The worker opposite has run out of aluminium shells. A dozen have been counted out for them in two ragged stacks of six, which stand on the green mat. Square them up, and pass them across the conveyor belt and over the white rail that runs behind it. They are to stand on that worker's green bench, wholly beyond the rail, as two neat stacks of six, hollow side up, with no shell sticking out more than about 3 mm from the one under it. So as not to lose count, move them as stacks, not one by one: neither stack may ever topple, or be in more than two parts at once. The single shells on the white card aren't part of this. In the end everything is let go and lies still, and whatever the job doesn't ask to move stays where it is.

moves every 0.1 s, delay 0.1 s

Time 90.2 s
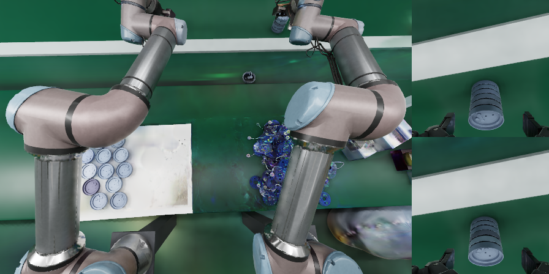C573 R597658448511580559402500519087 L450659446512582556402500521087

hold
hold
hold
hold
hold
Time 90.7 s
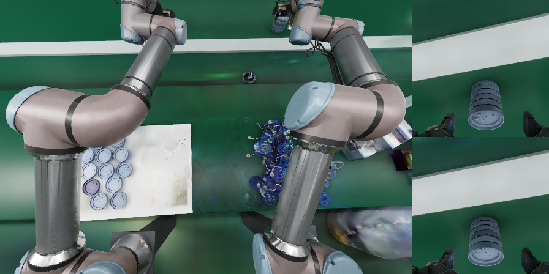C573 R598658448511580559402500519087 L450659446512582556402500521087

hold
hold
hold
hold
hold
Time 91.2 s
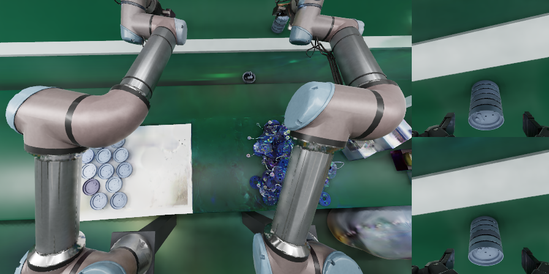C573 R598658448511580559402500519087 L450659446512582556402500521087

done
